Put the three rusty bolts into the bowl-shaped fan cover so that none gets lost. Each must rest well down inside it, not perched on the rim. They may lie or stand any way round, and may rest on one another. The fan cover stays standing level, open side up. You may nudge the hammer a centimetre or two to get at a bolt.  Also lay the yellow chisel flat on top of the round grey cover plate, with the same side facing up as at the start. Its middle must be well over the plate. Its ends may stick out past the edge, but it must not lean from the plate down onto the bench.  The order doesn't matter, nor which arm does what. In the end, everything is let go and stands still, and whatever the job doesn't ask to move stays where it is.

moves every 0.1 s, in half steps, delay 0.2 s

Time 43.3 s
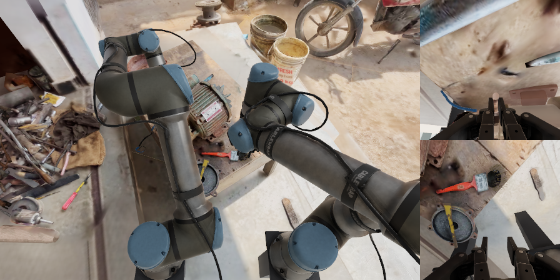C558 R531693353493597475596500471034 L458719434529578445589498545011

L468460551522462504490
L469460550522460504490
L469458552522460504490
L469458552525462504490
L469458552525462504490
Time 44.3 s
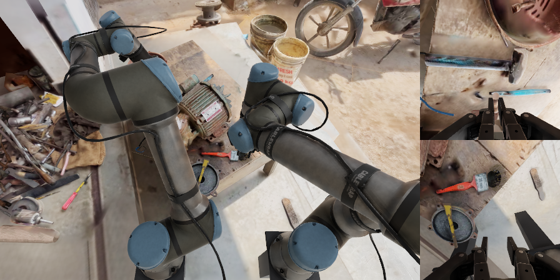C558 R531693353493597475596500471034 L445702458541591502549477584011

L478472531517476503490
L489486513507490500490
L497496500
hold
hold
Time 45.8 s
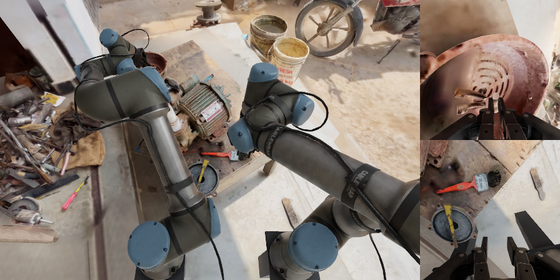C558 R531693353493597475596500471034 L423725504526586544499454589011

hold
hold
hold
L500498500500500500514
L500498500500500500513
L500496500500500500513
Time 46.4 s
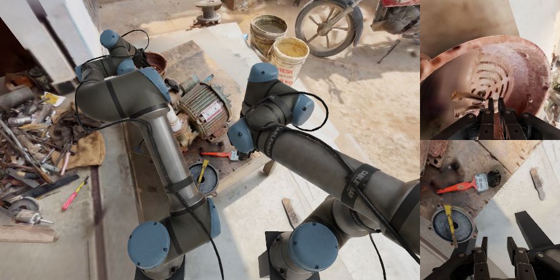C558 R531693353493597475596500471034 L423725504527586544498454589011

hold
L492470486
L483442473
L472412451
L469404441
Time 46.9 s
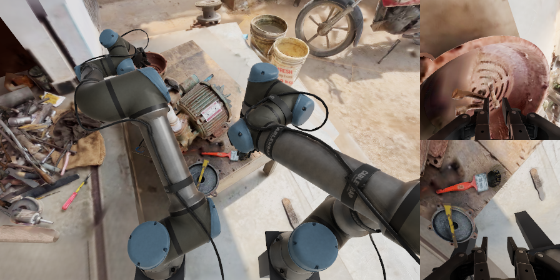C558 R531693353493597475596500471034 L422723503527586544498455589024

L466398433
L467398435
L467398435
L467398435
L478434459
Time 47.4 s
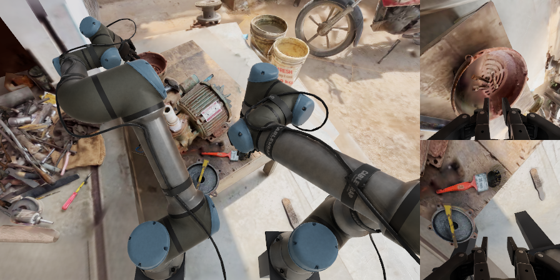C558 R531693353493597475596500471034 L415701490527586544498454589024

L490472483
hold
hold
hold
hold
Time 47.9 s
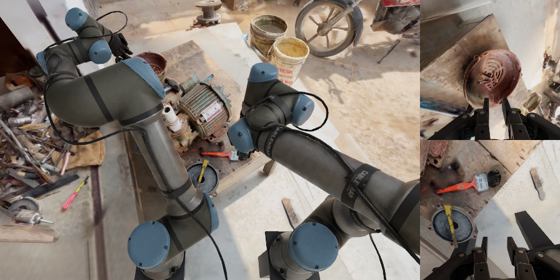C558 R531693353493597475596500471034 L412691483527585544498454589024

hold
hold
hold
hold
hold
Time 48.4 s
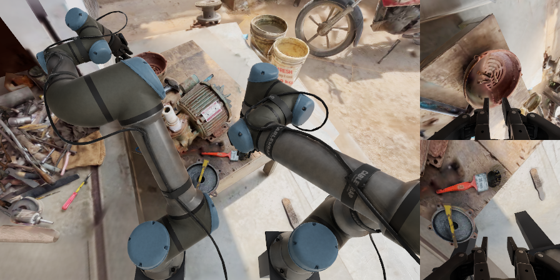C558 R531693353493597475596500471034 L412691483527585544498454589024

hold
hold
hold
hold
hold
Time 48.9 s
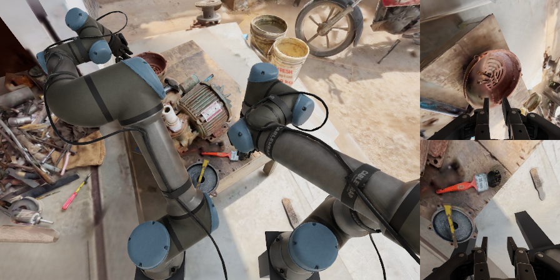C558 R531693353493597475596500471034 L412691483527585544498454589024

done
